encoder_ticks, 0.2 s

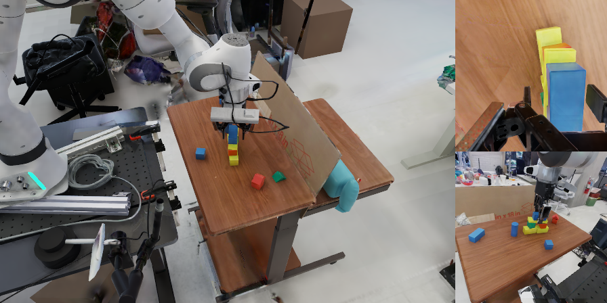R joints -7 32 7 -118 -5 150 -66, 586 -2 78, 0 0 -100, -93 36 0, 61. Camera 346 -739 837, 19 65 -73, 96 -29 -1
1966,2415,2125,702,1987,3759,1302,61

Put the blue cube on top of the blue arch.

1959,2365,2133,689,1995,3721,1298,60
